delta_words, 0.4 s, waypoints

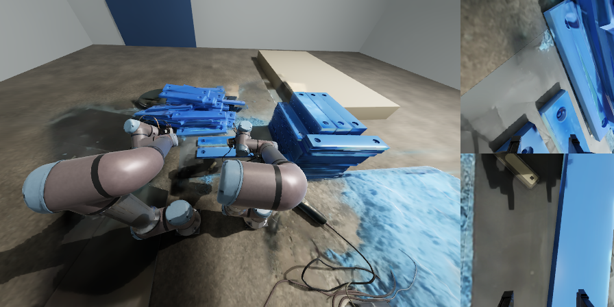R 76 754 642, -9 97 21, -18 -22 96, 62. L -379 678 687, 37 77 51, 33 -63 71, 48. Camera 893, 3 77 64, 100 -4 0

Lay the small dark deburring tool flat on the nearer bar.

R left 9 up 5 near 3 tipnear 4 tipright 2 L left 17 up 15 away 5 tipnear 1 tipleft 3 open 1
